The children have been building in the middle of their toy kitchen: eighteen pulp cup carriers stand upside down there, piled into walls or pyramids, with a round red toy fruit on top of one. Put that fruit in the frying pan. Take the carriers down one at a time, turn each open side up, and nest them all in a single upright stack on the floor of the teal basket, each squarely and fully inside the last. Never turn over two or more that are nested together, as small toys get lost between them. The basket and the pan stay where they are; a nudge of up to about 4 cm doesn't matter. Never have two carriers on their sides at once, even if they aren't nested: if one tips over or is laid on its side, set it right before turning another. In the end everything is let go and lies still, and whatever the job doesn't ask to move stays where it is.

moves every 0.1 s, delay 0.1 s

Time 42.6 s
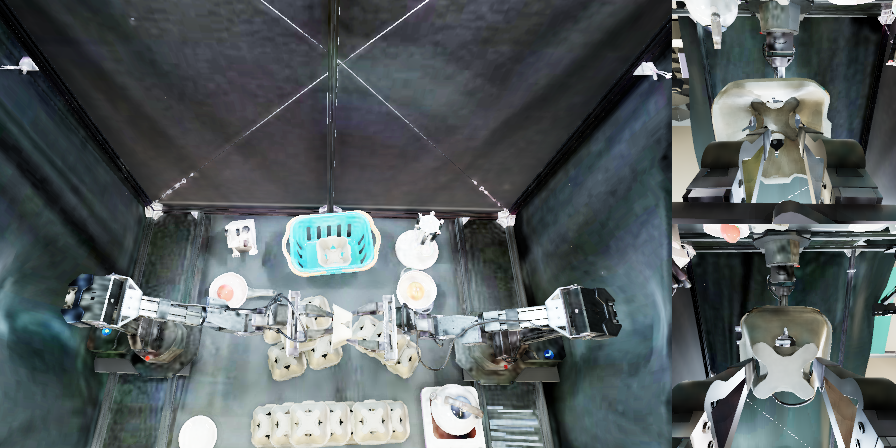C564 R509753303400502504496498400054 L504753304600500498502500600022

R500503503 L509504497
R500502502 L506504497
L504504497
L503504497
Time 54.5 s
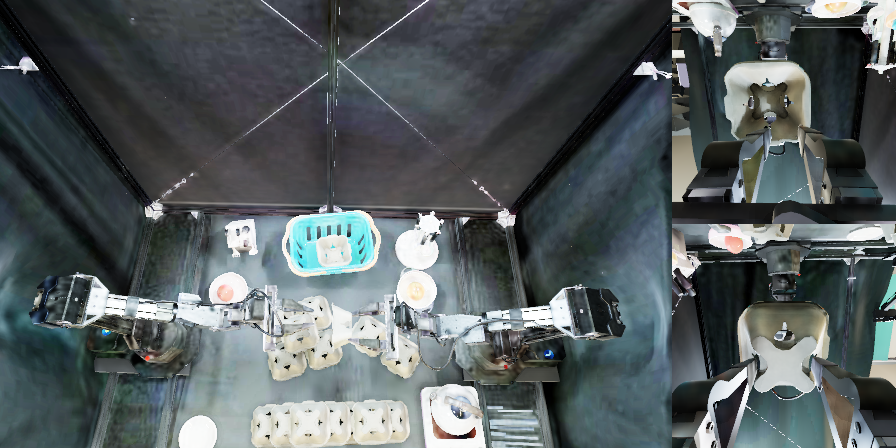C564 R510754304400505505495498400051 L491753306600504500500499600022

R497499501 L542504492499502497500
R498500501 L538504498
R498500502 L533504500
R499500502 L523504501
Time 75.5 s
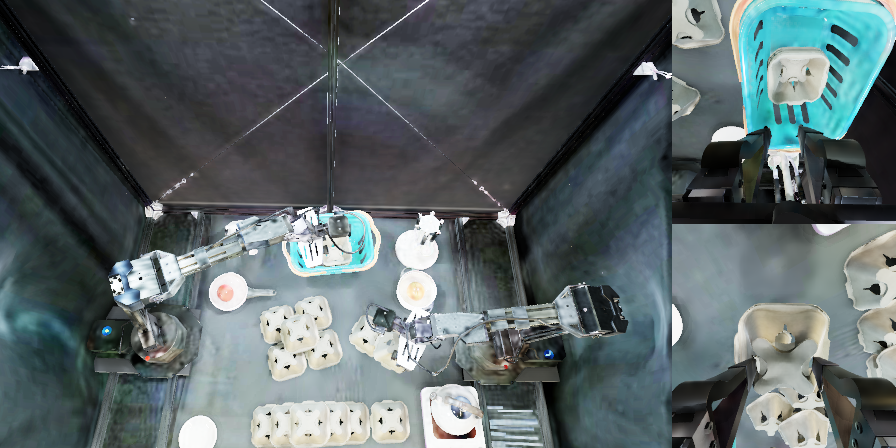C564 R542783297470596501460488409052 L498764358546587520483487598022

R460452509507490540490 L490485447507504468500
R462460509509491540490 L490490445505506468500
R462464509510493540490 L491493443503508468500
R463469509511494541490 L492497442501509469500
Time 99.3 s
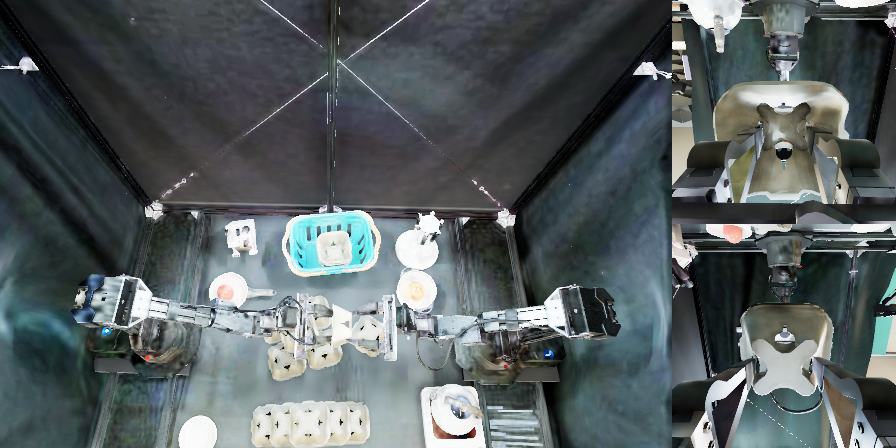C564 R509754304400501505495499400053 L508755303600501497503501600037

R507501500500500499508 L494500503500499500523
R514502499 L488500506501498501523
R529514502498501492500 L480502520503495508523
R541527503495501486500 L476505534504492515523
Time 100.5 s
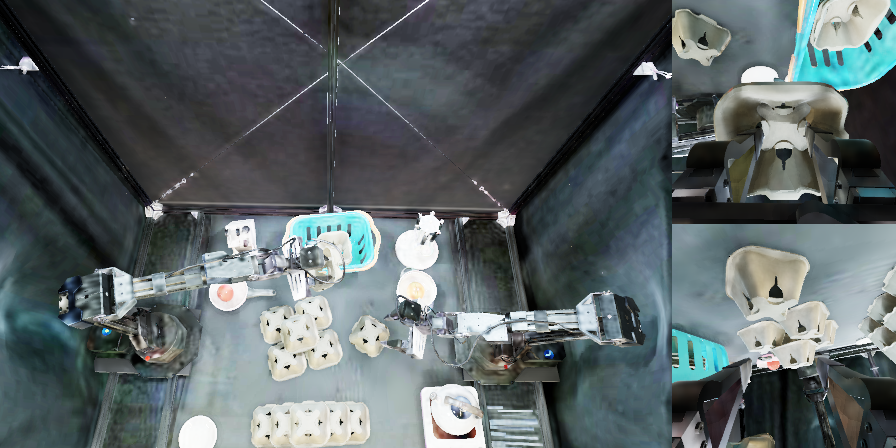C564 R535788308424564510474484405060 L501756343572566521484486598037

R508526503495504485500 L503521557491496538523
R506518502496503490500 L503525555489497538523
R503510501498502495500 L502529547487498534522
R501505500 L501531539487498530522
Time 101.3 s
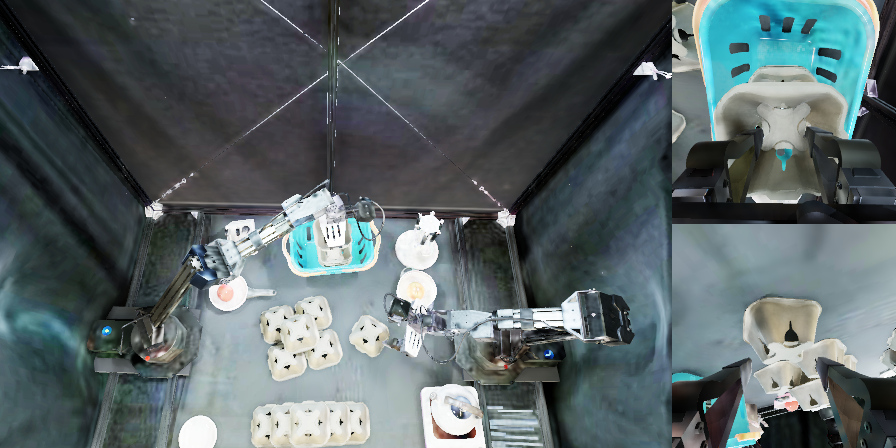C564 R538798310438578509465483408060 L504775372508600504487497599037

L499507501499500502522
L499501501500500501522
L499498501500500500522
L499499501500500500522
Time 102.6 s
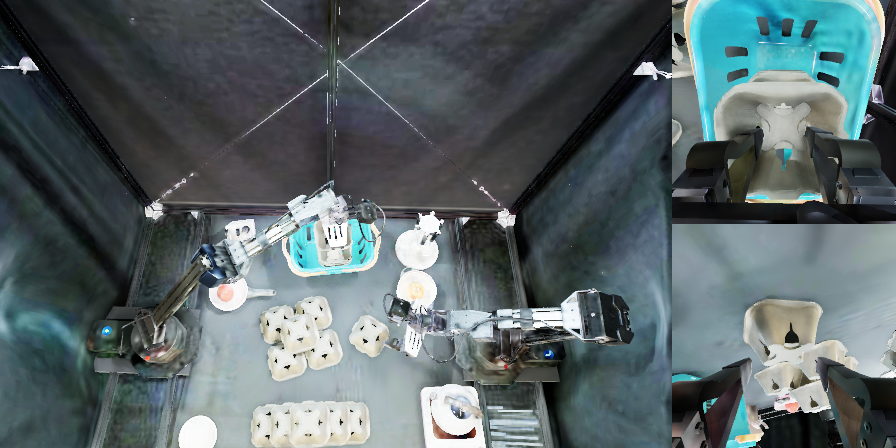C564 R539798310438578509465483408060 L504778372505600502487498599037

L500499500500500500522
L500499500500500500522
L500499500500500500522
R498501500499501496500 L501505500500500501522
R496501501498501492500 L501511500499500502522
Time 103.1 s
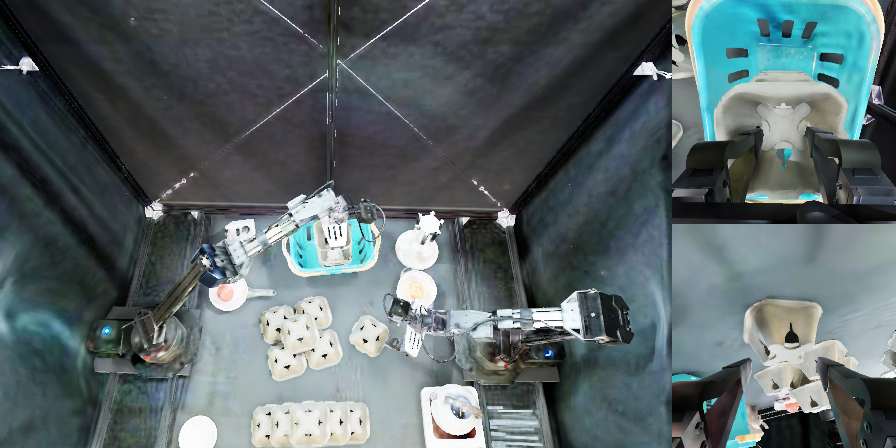C564 R539798310439578509465483408060 L504778372505600502487498599037

R491501501496503481500 L500529500498500503522
R486501501494506473500 L500542499497500504522
R483501501493508466500 L499550499498500504522
R482501501493508463500 L498550499498500503522
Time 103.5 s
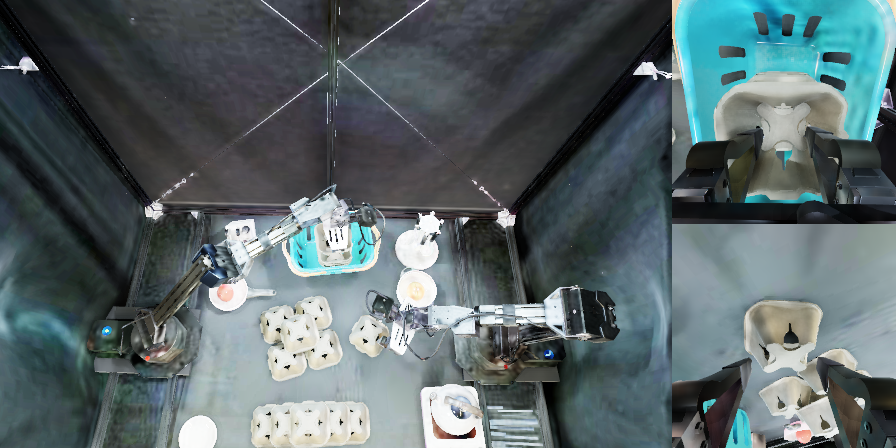C564 R535799310460591507456487411060 L505786373503600501487499599038

R484507501495507467500 L498544499499500503522
R486512501496506471500 L498537498499500502522
R492519500498504482500 L498528498499500502522
R496523500499502490500 L498522498499500502522
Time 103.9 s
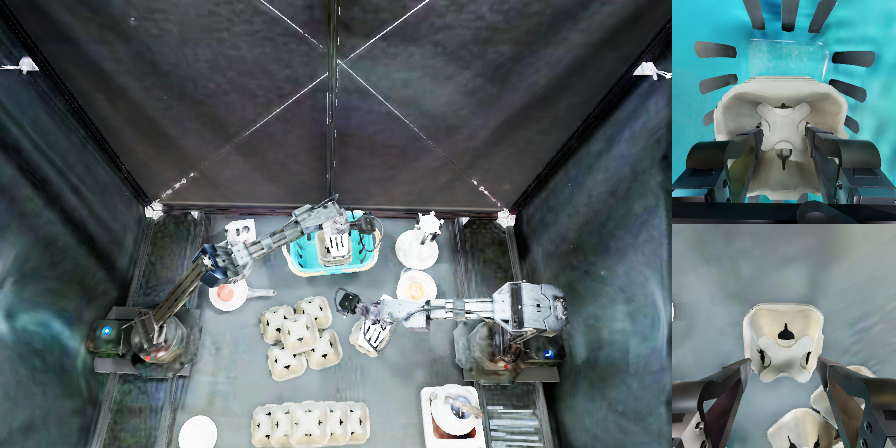C564 R530803311497600502446500416060 L505797373502600501487500599038

R498518500500500497500 L497515498
R499512500 L497511498
R499504500 L497510498499500502496
L497509498
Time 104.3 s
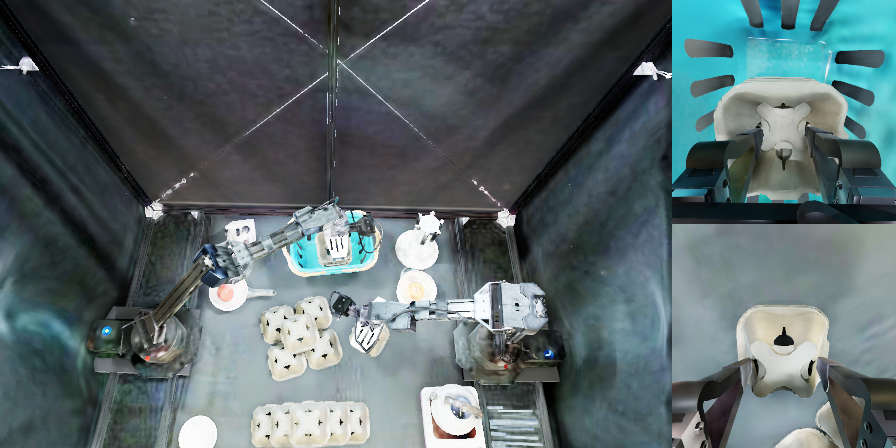C564 R529809311503600501445503416060 L505800373502600501487500599037

R503500500500500500461 L497503498
R503499500500500500461 L498496498
R503499500500500499466 L499481498500500500487
R503499500500500499466 L501467499501500498487
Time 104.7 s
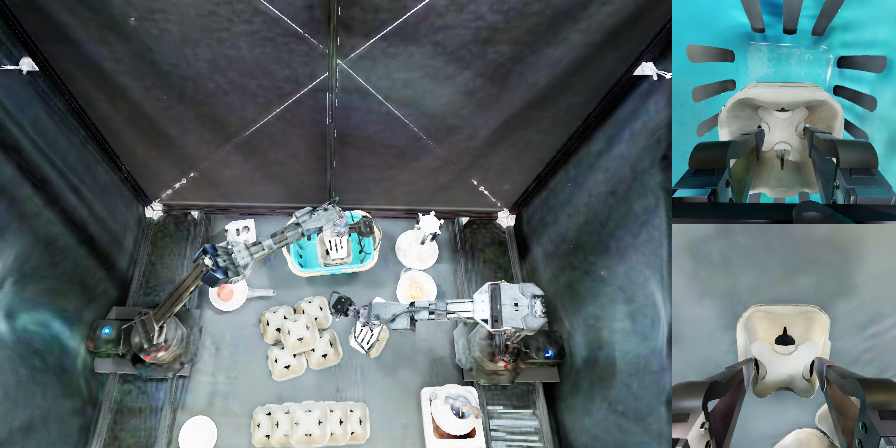C564 R528810311502600501445502416056 L504800372500600500487500599032

R503493499500500500466 L501448497503500493492
R501486500 L501430495506500488500
R499467499500498505490 L499422486510500481500
R496452498501496509490 L496428476512500476500
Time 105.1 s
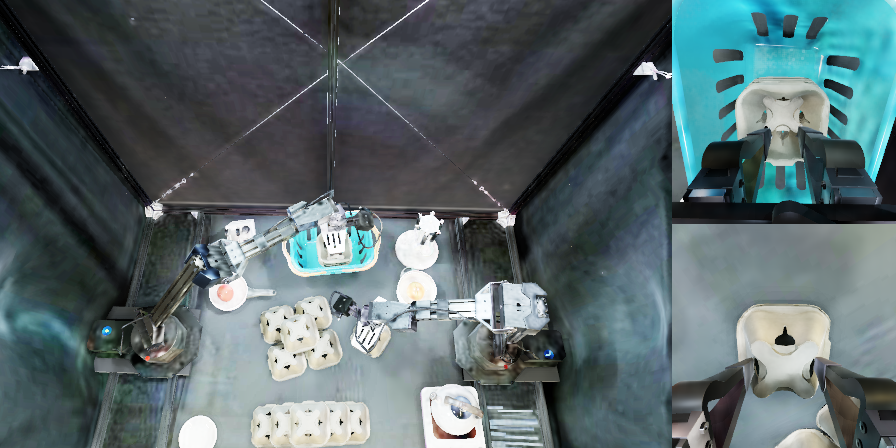C564 R530807311503600501445503416056 L503786372507600503486498599022

R489437497502492519490 L494442465513501472500
R485430495504488527490 L492452457513502469500
R483432493506486534490 L490464452511503468500
R485441492506486536490 L489472450510503468500
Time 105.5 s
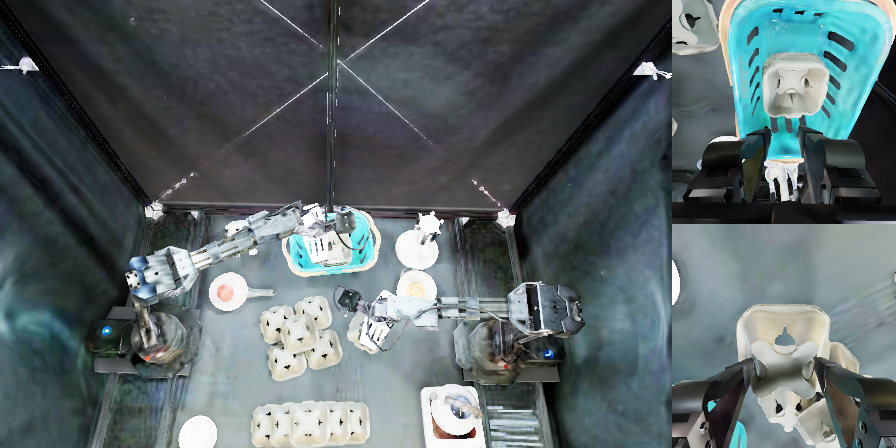C564 R526787310480598504454494411056 L500766361539590518484488598022

R484450494508487538490 L489479448508504468500
R483457494508488538490 L489484446507505468500
R482463493509489538490 L489488444504506467500
R482467493510490539490 L489491443503507468500
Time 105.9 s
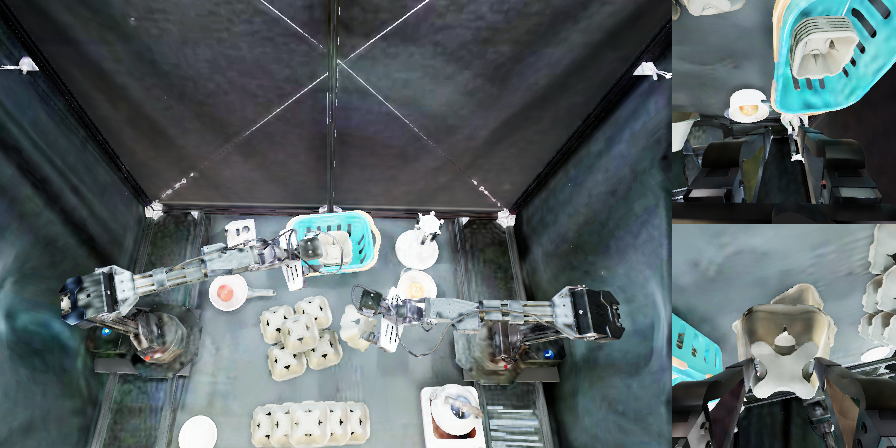C564 R520770308438578507474487404056 L495758344571567523482485597022

R482471493510492540490 L490493442501509469500
R482473494510493540490 L491496441500511469500
R483478495509495537490 L493499440498513471500
R485482496509496534490 L495500442495511471500
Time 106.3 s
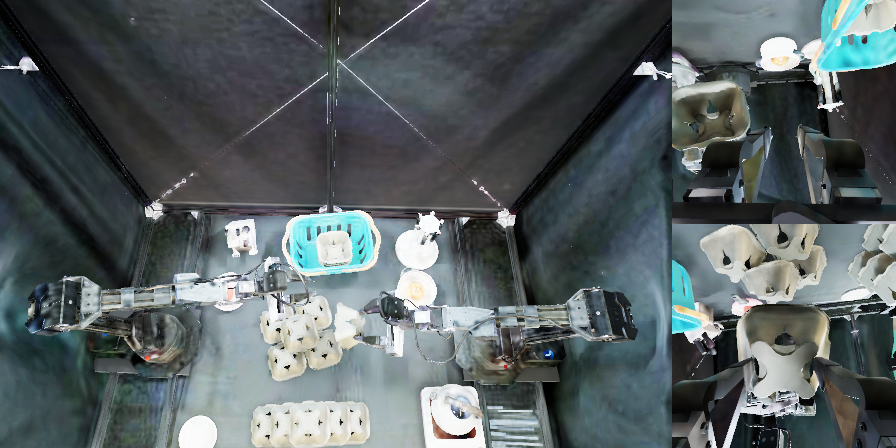C564 R514759306409540507488491401055 L490754325593534515487491599022

R488488496508497527490 L501501445494512475500
R490492496506498522490 L506503448494512478500
R493497498504499515490 L521507463496509487500
R495500499502499510490 L534509476497506493500
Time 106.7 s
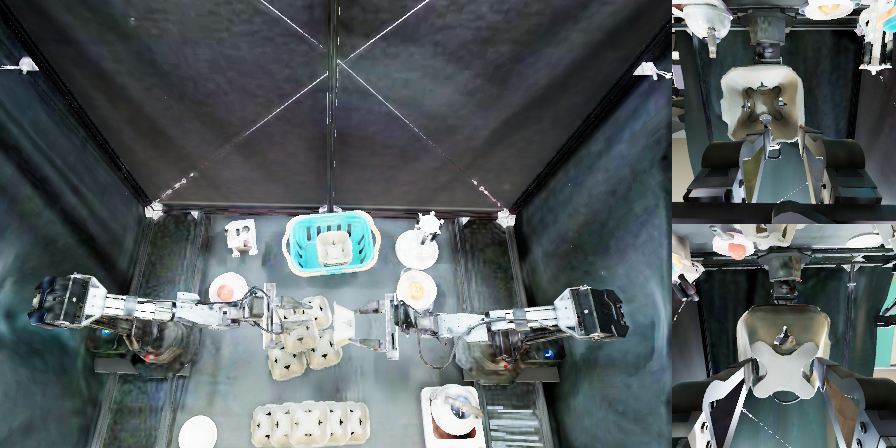C564 R510754304401509505494498400055 L490752308600504502498499600022

R497501500501500505490 L539508488499503498500
R497502501 L539504493
R498503501 L533503495
R498504500 L528503496
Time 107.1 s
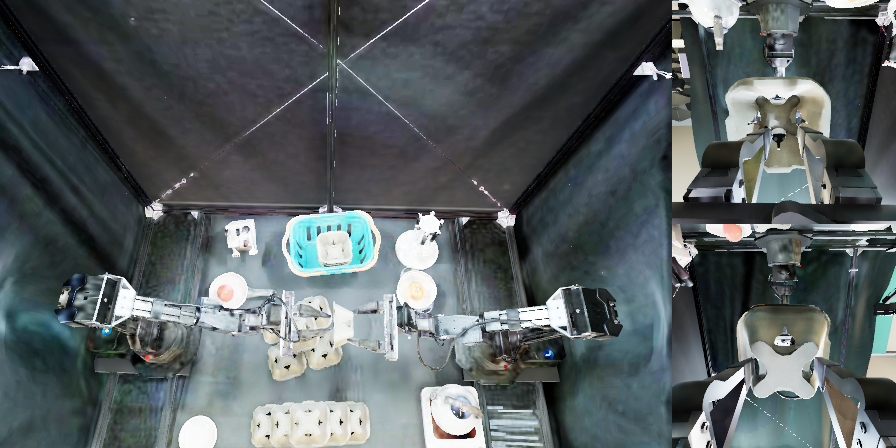C564 R509753304400501505495498400055 L501753304600499499501500600022

R499504500 L520504495
R499504500 L514504495
R499503501 L509504496
L506504496
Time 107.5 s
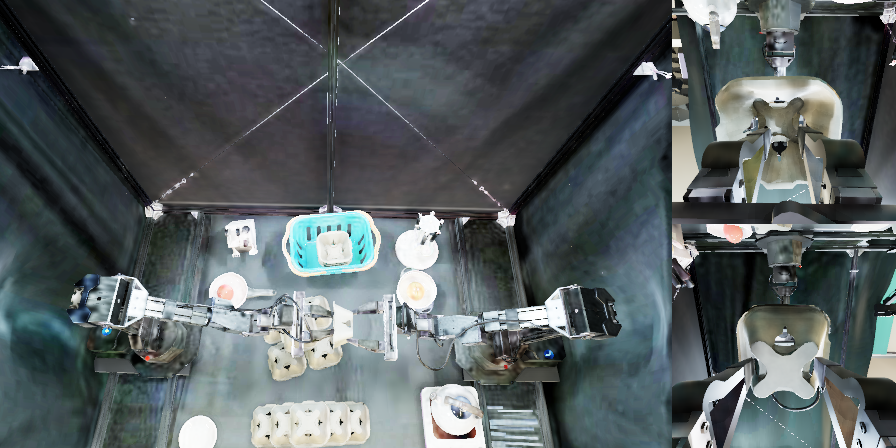C564 R509754304400502505495499400055 L507753304600499498502500600022

L505504496
L504504496
L504504496
L504504496
L503503497
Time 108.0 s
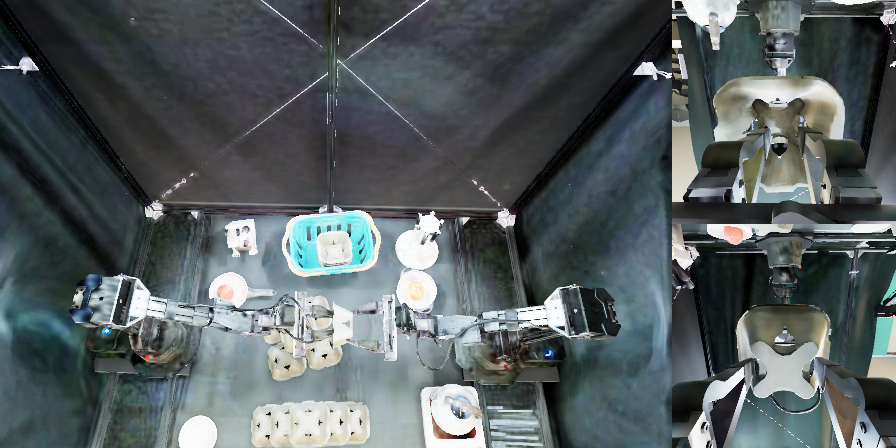C564 R509754304400502505495499400055 L508754304600500498502500600022

L502501498
hold
hold
hold
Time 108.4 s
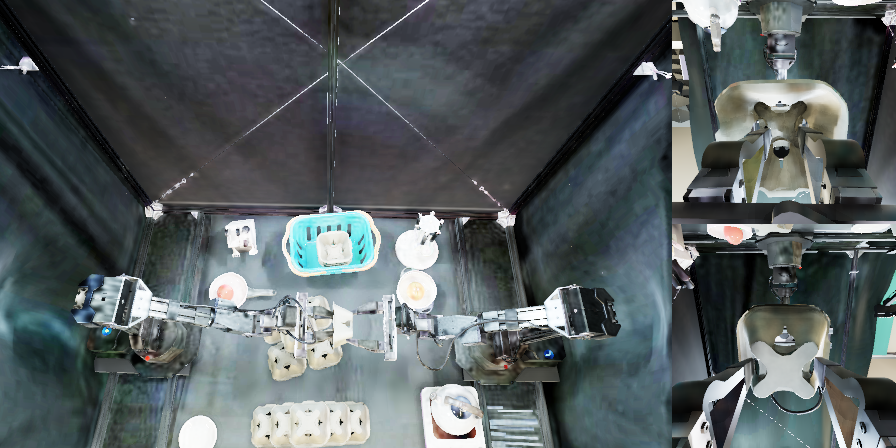C564 R509754304400502505495499400055 L508754303600500498502500600022

hold
L500500500500500500539
L500500500500500500539
L500500500500500500525
L500500501500500500521
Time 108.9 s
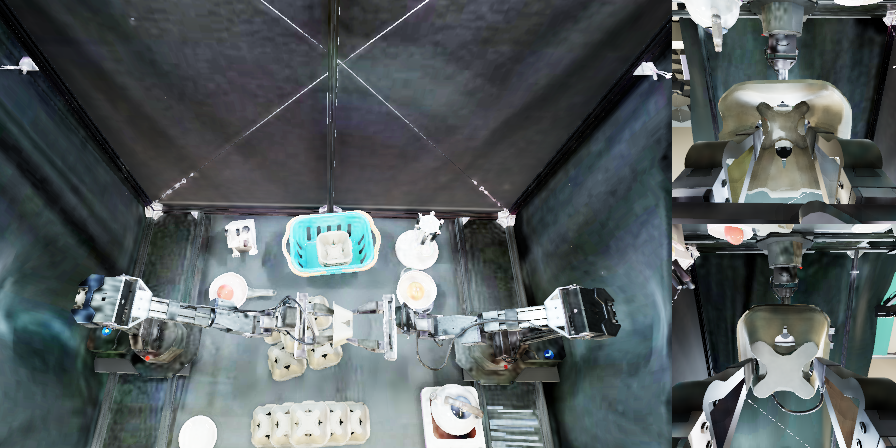C564 R509754304400502506494499400055 L508754303600500498502500600039

L500500501500500500521
L500500501499500500521
R500500499500499500514 L500500500499500500521
R501500499501499500507 L500500500499500500521
R505500499501500500506 L494500504500499501521
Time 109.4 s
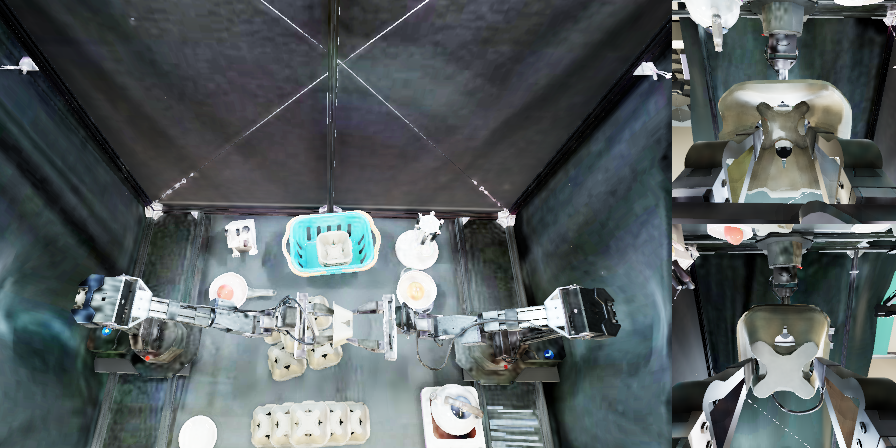C564 R509754304400502505495499400057 L508754303600500497503501600039

R509499500 L488500507501498501521
R522501500 L480499521502495508521
R532503499 L475501536504492514521
R535503499 L476502555506488523521
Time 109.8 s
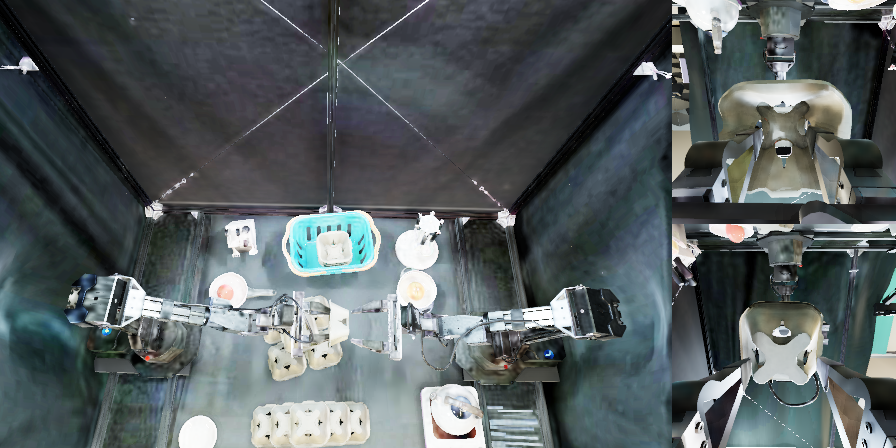C564 R513753304400501506494499400060 L505754305600505499501500600039

R533505499 L480504565506486530521
R523505499500500499462 L487502567504487534521
R514507499500500498462 L492501567502488535521
R506507500500500498474 L495502566501490536520
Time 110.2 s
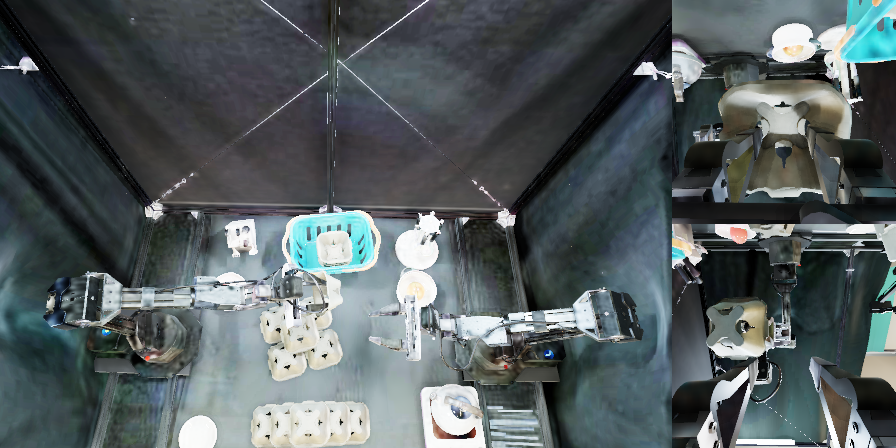C564 R523753304400500505495499400039 L501756326591539514488491599039

R503506500500499498493 L498506566500491537520
R502506500 L499511565497492538520
R502505501 L500512563494493538520
R501505502 L500516559491496537520
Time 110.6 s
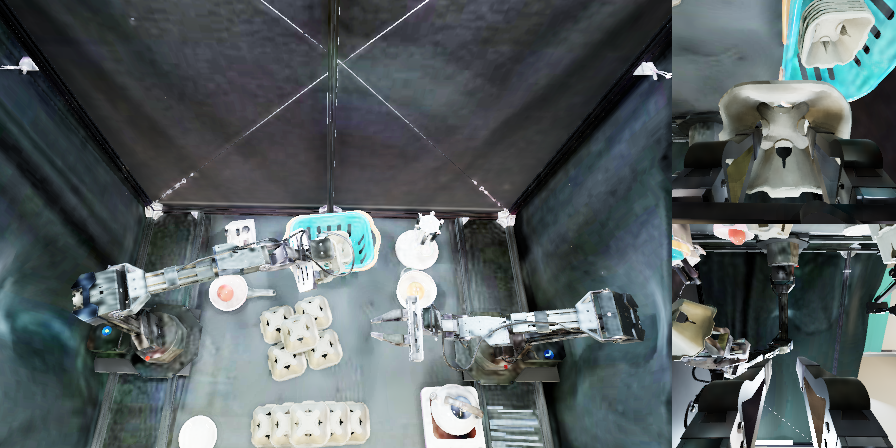C564 R524753303400501504496500400023 L502758347563575521484486598039

R501506502 L501519556489497537520
R501505501 L500524548488498533520
R501503501 L499525539487498530520
R500502501 L498525527490499522520
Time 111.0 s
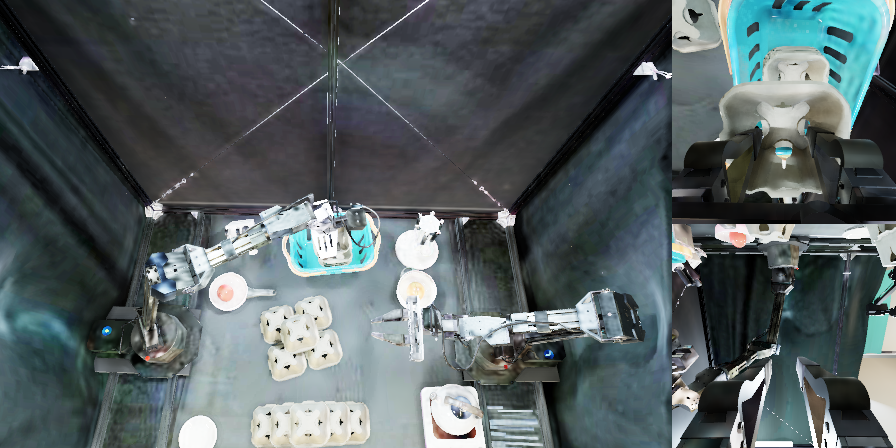C564 R524754303400502504496500400023 L505767366524596512486492599040

L496526518492500515520
L497517510495500508520
L497509506497500504520
L496501504499500501520
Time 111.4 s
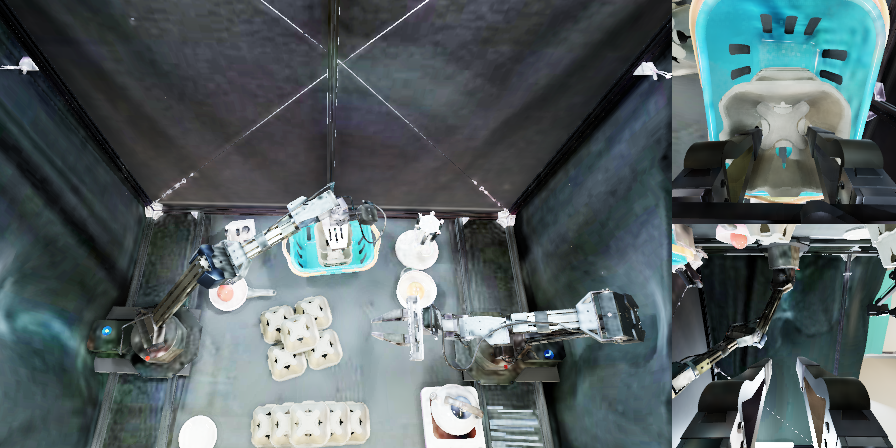C564 R524754303400502505495500400023 L505778371505600503487498599040

L497495503500500500520
L496493503500500499520
L496493503500500499520
L496492503500500499520
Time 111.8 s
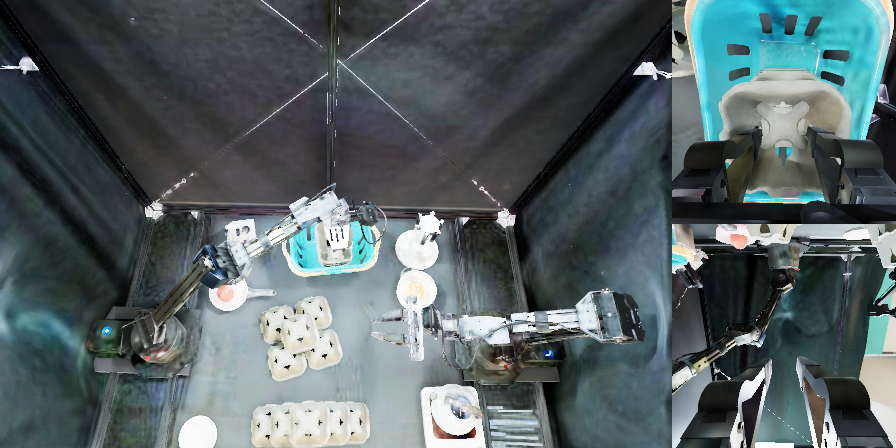C564 R524754303400502505495499400023 L506780371505600502487498599040

L495492502500500500520
L495492502500500500520
L497492501501500499520
L499493500501500499520
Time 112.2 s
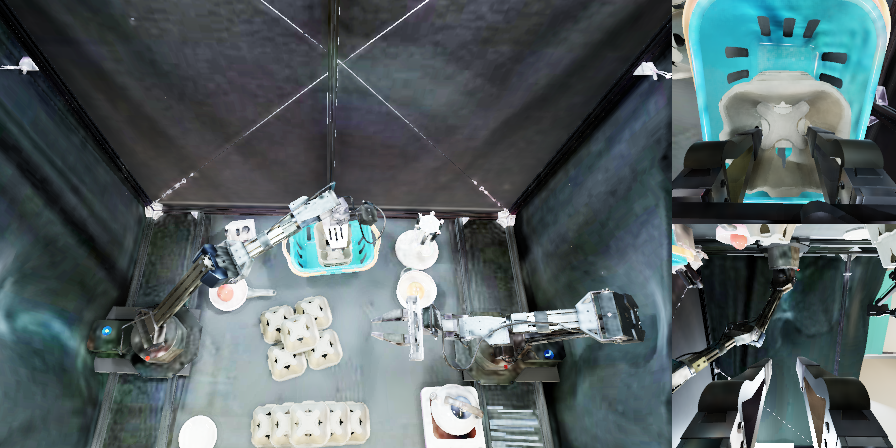C564 R524754303400502505495499400023 L505780372504600502487499599040

L500494500500500499520
L500497500500500499520
L501498500500500499520
L501498501500500499520
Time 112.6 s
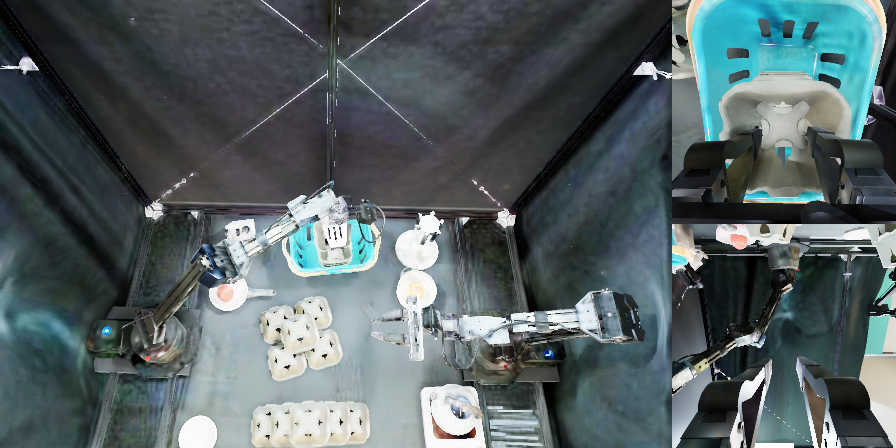C564 R524754303400502505495499400023 L504778372505600502487498599040

L500500500500500500520
L500500500500500500520
L501500500500500500520
L501500500500500500520
L500506501500500501520
L501512500499500502520
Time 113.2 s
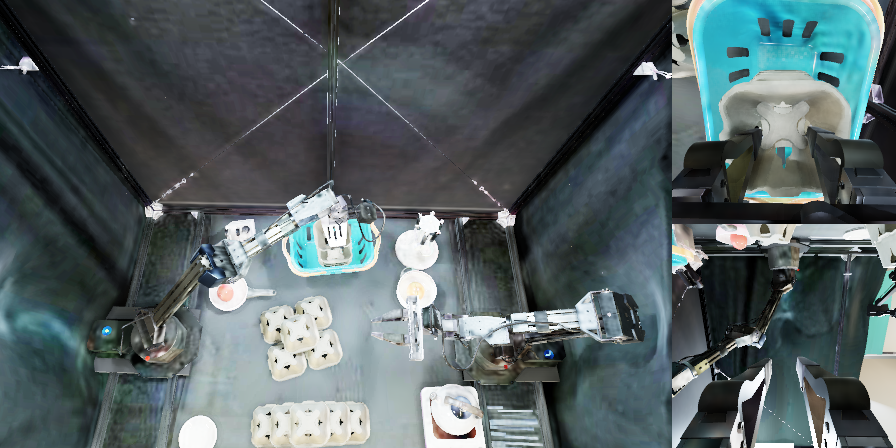C564 R524754303400502505495499400023 L504777372505600502487498599040

L500527500498500504520
L499542499497500506520
L499551499497500505520
L498552499498500504520
